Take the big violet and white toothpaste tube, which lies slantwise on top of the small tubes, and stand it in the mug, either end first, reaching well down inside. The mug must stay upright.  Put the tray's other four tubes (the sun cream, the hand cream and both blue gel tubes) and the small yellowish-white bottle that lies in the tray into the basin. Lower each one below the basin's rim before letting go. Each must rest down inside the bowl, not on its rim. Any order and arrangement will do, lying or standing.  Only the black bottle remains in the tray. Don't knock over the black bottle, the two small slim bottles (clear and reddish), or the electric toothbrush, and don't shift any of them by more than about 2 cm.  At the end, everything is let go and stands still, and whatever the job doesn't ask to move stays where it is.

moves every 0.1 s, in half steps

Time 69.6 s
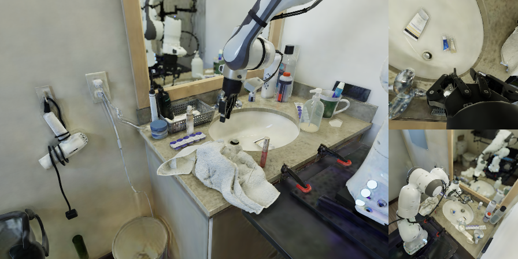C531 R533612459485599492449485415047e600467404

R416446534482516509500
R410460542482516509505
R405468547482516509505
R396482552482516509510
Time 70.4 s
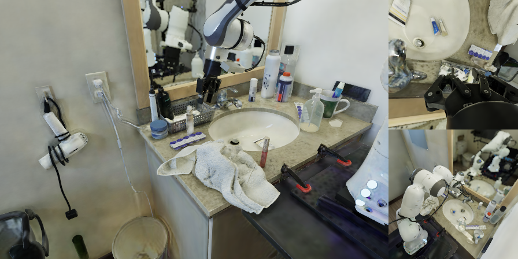C531 R512600471477596484439473425058e596473409

R376516547484512509500
R376522532486510508500
R383528518487508506500
R400532507489506505500
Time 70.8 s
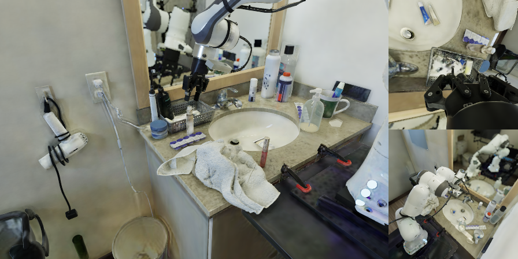C531 R498600475473595481437468429058e591481414

R416534498490504503500
R432532496492502502500
R445530495492502502500
R451528495494502502500
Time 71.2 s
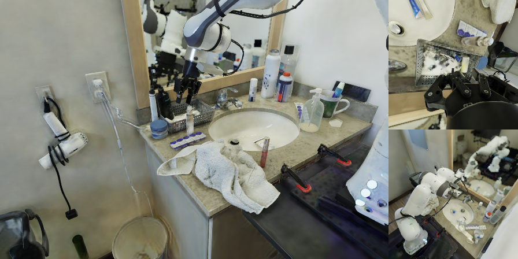C531 R490602474472594480436466431058e587485416

R457526495
R461524494
R463524494
R463526494
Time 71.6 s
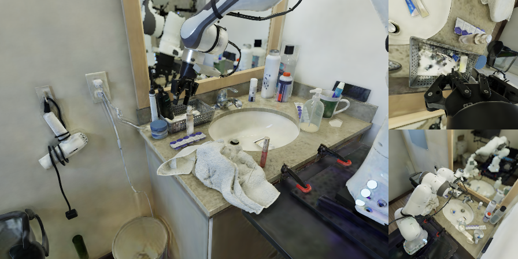C531 R488603472472594479436465431058e586487416

R463526494
R468524496
R473524499
R478522504
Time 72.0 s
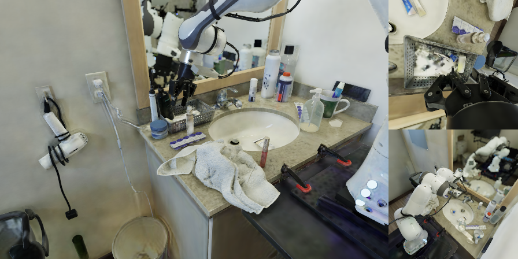C531 R486603471472594479436465431058e585487416

R481520505
R481520505
R481520505
R480518503
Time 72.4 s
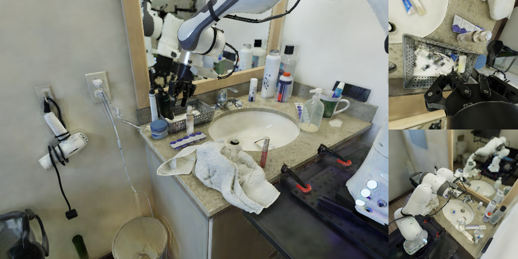C531 R485605472472594479436465432058e584489416

R484514502
R490506501
hold
R502494501
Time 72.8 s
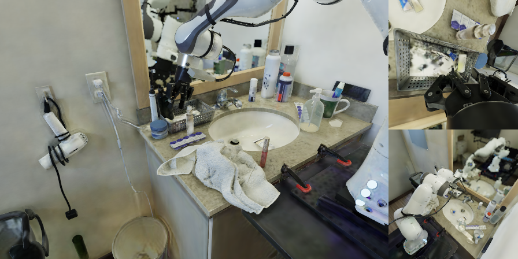C531 R483607472471593478436464432058e582491416

R504494501
R506496498
R505498496
R505498496
R505498496
R505498496
R505498496
R505498496
R500514494500502500493
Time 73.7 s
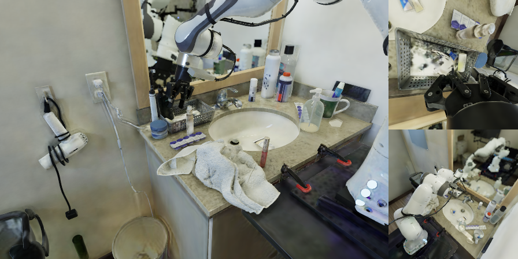C531 R483606472471593478436464432057e582491416

R495530489502504501493
R488550487503506503495
R480562489504506505500
R475566490505506505500
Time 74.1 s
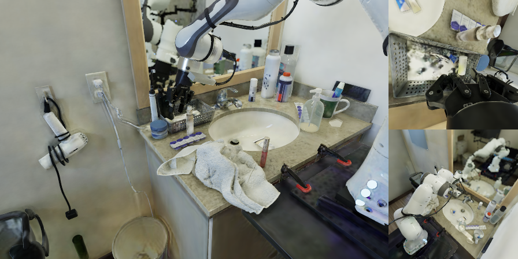C531 R483611470471593478435464433051e581492417

R476552496505504505500
R475544501505504503500
R478536502505504503500
R477532506505504503500
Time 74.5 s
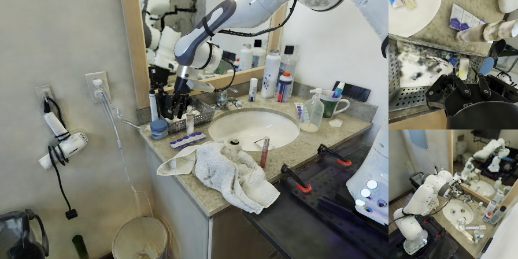C531 R481617468470593478435464433051e580495417

R477530506505504503500
R477528508505504503500
R478528510505504503500
R476528511505504503500
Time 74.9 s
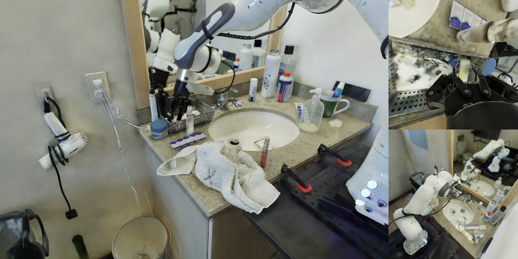C531 R481619467470593478435464433051e579496418

R476528511505504503500
R474526511505504503500
R477520513505504503500
R477516515505504503500
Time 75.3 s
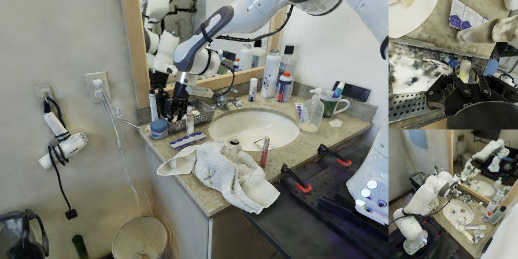C531 R480621466470593478435464434051e578498418

R480512516505504503500
R480512516505504503500
R480512516505504503460
R482512511502502501460
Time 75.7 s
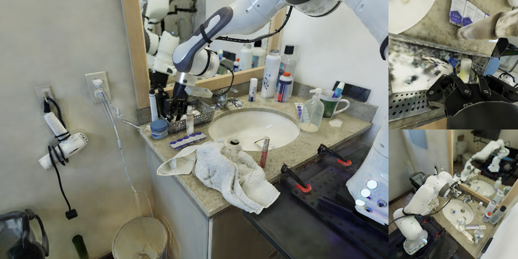C531 R479622467469593479435464433043e578498418

R488510508502502501460
R493506506502502499463
R499504504500502500471
R502504501500500500471
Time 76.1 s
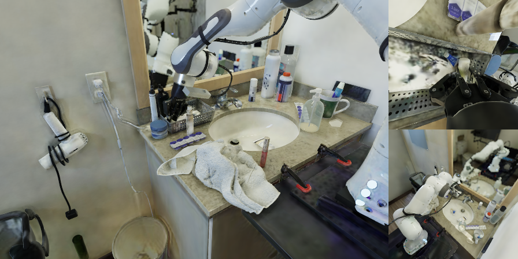C531 R477622468469593480434464434029e577500418

R504504501500500500471
R504504499
R504504499
R504504499
R504502499
R504502499
R504502499
R504502499
R504502499
R504502499
R504502499
R504502499
R504502499
R504502499
R504502499
R504502499
R504502499
R504502499
R506474500
R508444500
R512398499
R515354494
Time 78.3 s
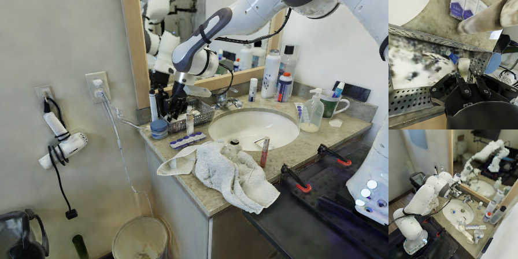C531 R478620471468593482434464434029e578498418

R539350485501500496490
R568364475500500492490
R595404469499502488490
R611438465498502486490
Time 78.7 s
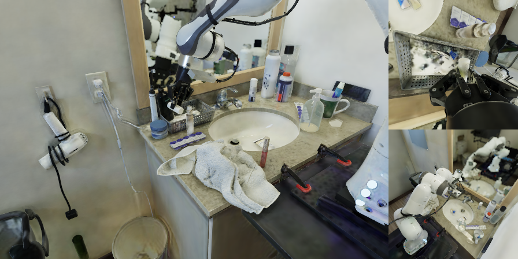C531 R484606472469594484433467434029e583487415

R617460465498504486490
R616468470501504487490
R613468475503504489490
R610466478506504490490
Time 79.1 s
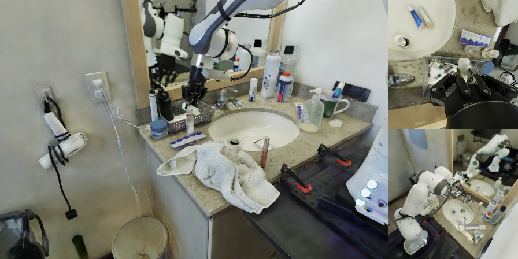C531 R500606470474595484429470436029e589480412

R611464480506502492490
R609462480506502492490
R609462480506502492490
R609464482506502492490
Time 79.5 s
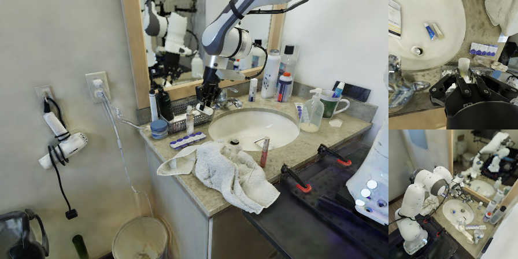C531 R516607470479597487426475438029e594474409

R607470483506502492490
R605474483506502492490
R601484484506504492490
R598492485508504492490
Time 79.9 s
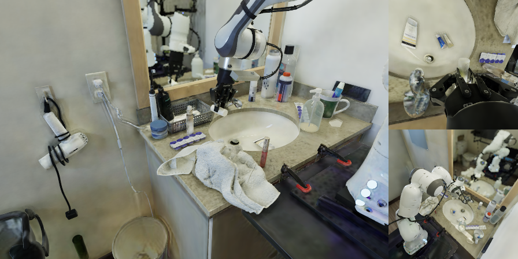C531 R531609469482598489423479439029e598469406

R593504484508502492490
R589512485507502490490
R584522487507502490490
R576528491506502492490
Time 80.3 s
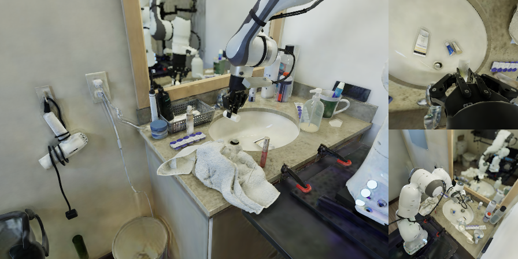C531 R544615468487599492421485441029e600469406

R567538494506502492490
R560548498506504492490
R552560500506504492490
R549566503506504492490
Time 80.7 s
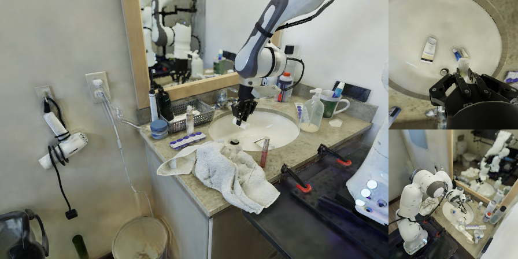C531 R555624467491599494419489442029e600471408

R542570503506504492490
R539570506506506492490
R537570506506506490490
R538570508506506490490
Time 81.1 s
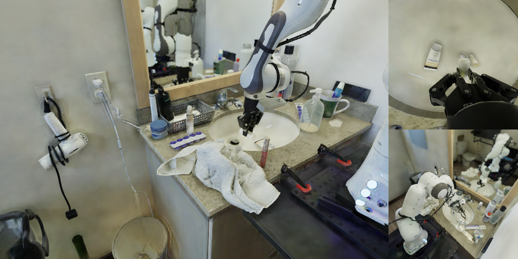C531 R563637466495600496418494443029e597477414

R536568509506506492490
R530562512506506492490
R523548514505504495490
R512538520505504495490
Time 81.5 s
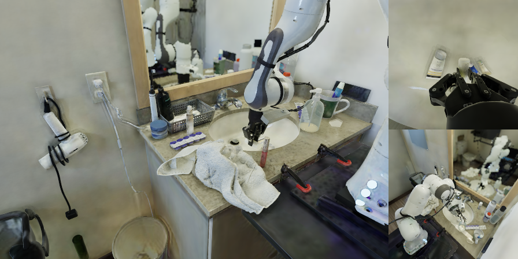C531 R569648464498600497417497445029e595484419

R502530522505504496490
R496522524505502496490
R494518522
R494514522
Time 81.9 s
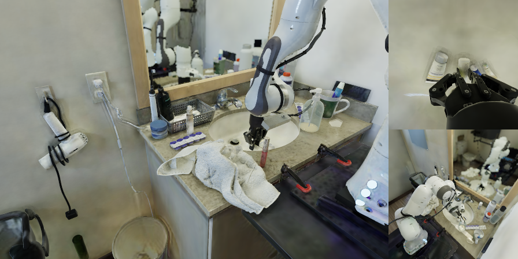C531 R571654464499600498417498445029e593489421

R492504523
R492502525
R490502524
R490504524
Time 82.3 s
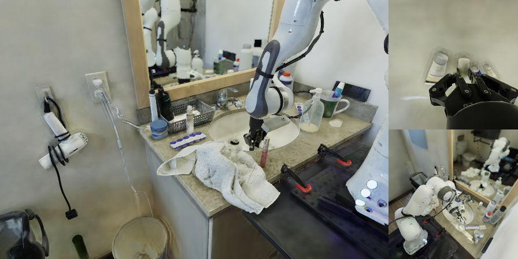C531 R571656464500600498417499445029e593491422

R490506524
R489502522504502499516
R489498522504502499516
R491494521502502499516
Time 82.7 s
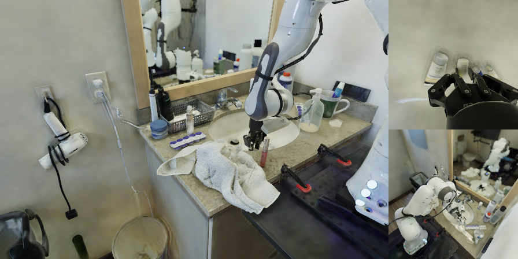C531 R571658464499600499417499445040e592492423

R491492521501502498509
R491490521
R491490521
R492490515
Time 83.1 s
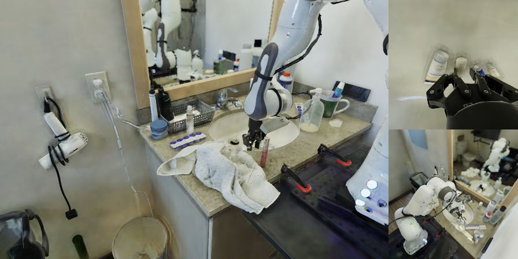C531 R570657466499600500416500445045e592493423

R494492508
R498494501
R501496498
R503496497
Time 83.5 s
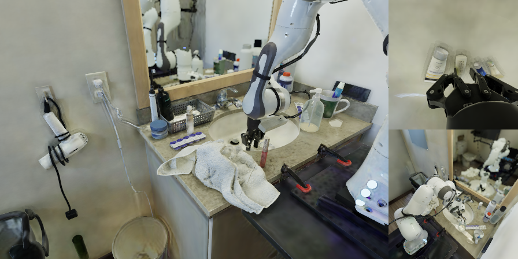C531 R569657467500600500416500445045e591492422

R503496497
R503496497
R501496498
R499496498
R499496498
R499496498
R499496498
R499496498
R501496498
hold
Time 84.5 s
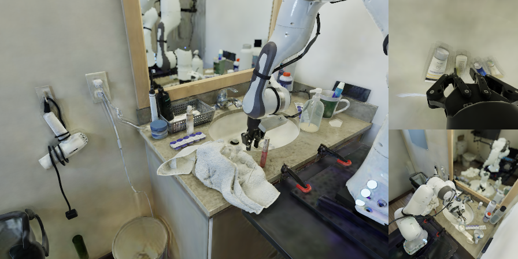C531 R570657467501600499416500446045e591492422

hold
R501500496
R501500496
hold
R499486498
R499470498
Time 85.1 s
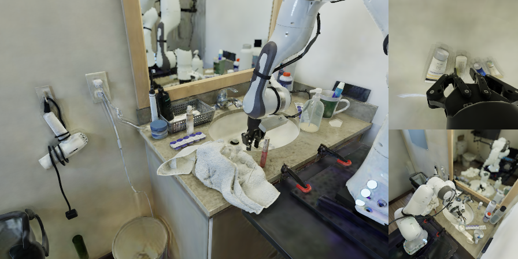C531 R570656467501600499416500446045e591491421

R484428496499488502500
R471390492496476501500
R453366486494460502500
R443356481492452502500
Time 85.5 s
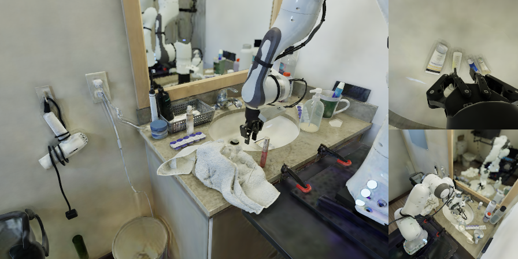C531 R565644467501600498423499436045e593482416

R440356477492446502493
R439364475492444502493
R438378480492442502495
R437388482492444502500
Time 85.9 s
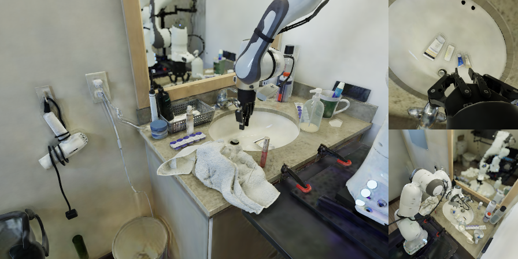C531 R555623463502600494443496418038e597470406

R433408490492448502500
R427422498493452504500
R417438509493454504500
R411452515493456504500
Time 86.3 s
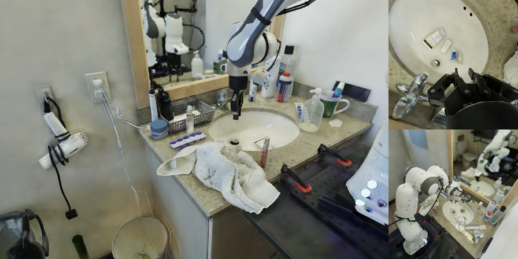C531 R546610461504600491464493407038e598465400

R402464519493458504500
R394474521493458504500
R387490525493460504500
R379504527493462504500
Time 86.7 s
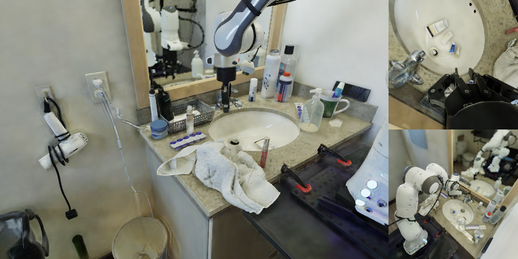C531 R534603461506599490482491402038e596466400

R375516529493466504500
R373524529491466505500
R372526532491468505500
R372526532491468505500
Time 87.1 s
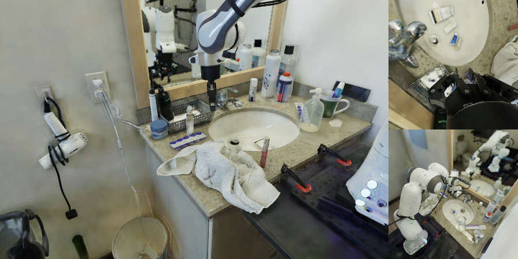C531 R520603463508599488498488401038e590472404

R374526533491468505500
R382526531493470504500
R395526527493476504500
R409524523493480504500
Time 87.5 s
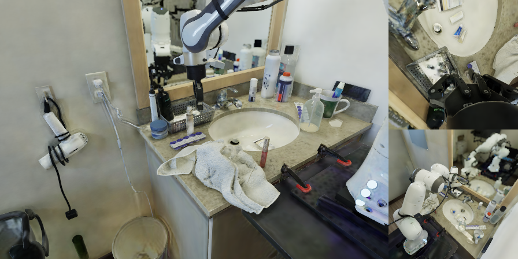C531 R508603465510599487510486402038e584479408

R419524523493482504500
R429522520495484504500
R434522518495486505500
R442522514495488505500
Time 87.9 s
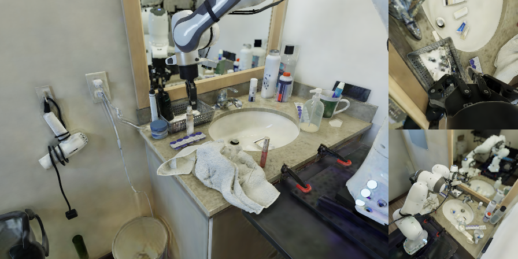C531 R502603467511599487516485403038e580484410

R447522511495490505500
R449522510495490504500
R451522510495490504500
R449522510495490505500
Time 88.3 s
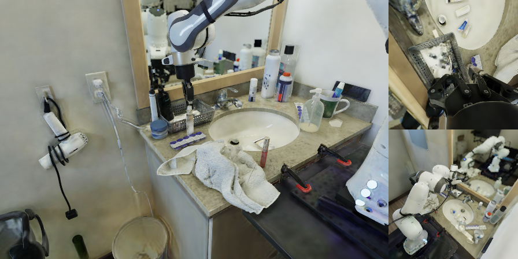C531 R499603467511598486520484403038e579487411

R455522508497492505500
R463522508497494505500
R469522507497494505500
R470520504497496505500
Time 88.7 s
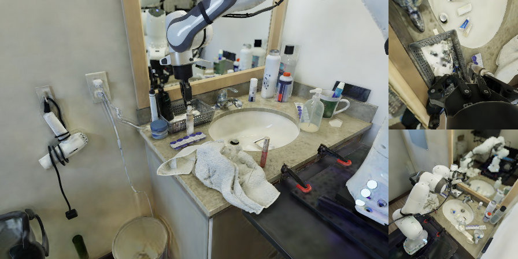C531 R497603468511598486521484403038e577489411

R472520504497496505500
R472520504497496505500
R474518503497496503500
R479512506
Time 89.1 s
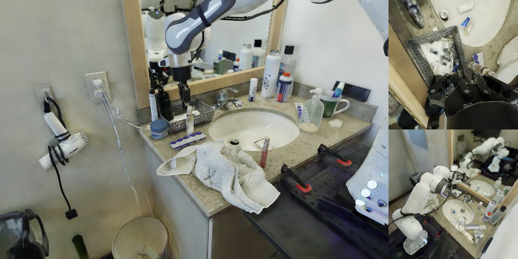C531 R495606468510598486523484404038e576491412

R487504506
R493498504
R498494501
R501492498
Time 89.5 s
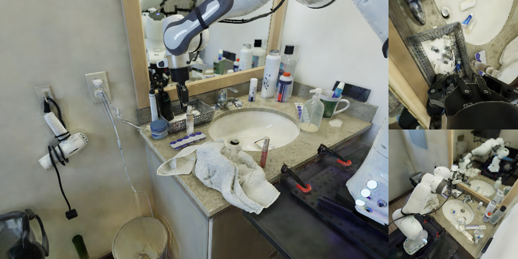C531 R493606469510598485523483404038e575493413

R503494495
R503496495
R505498496
R505498496
R505498496
R505498496
R503498497
R503498497
R504516499499510502491
R504534501497520505491
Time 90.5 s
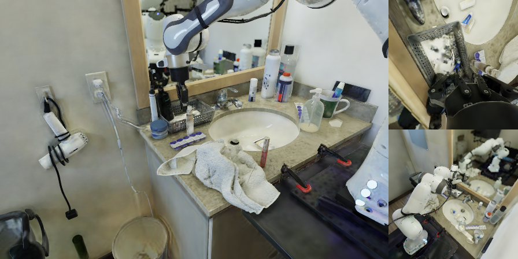C531 R493607468509598484522482404033e575494413

R504560505499526504493
R501580512500528506500
R495572512502522506500
R493572510502514506500
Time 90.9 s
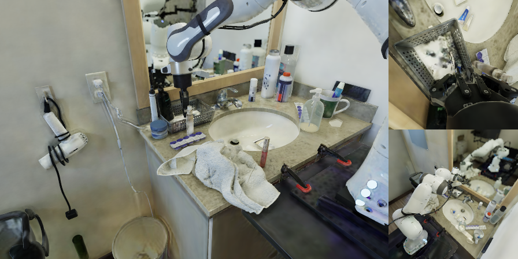C531 R494614468507598482513481403029e575496415

R490564509503510503500
R488550510503506503500
R488544510505506503500
R488542510505506503500
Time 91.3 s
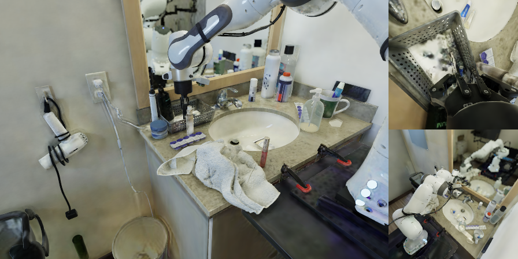C531 R494620467506598481512480403029e575499416

R491534511505504503500
R491530511505504503500
R491524511504504501500
R490520517509504504500
